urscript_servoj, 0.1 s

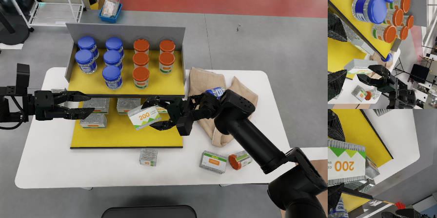R joints -45 -36 52 -82 10 -34 49, 460 24 168, 5 85 -52, 54 42 73, 77. L joints -26 69 -21 -106 62 36 -49, 465 202 258, 26 -86 -44, -87 -41 29, 55. Camera 149 -2 866, 44 -6 -89, -2 -100 6
servoj([-0.7803, -0.6350, 0.9095, -1.4382, 0.1749, -0.5853, 0.8508]) # right
rq_move(49) # right
servoj([-0.4547, 1.2038, -0.3742, -1.8433, 1.0817, 0.6209, -0.8628]) # left
rq_move(107) # left

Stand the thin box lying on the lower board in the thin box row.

servoj([-0.7909, -0.6375, 0.8974, -1.4752, 0.2547, -0.6260, 0.7929]) # right
rq_move(158) # right
servoj([-0.4682, 1.1604, -0.4061, -1.8463, 1.0462, 0.5799, -0.9106]) # left
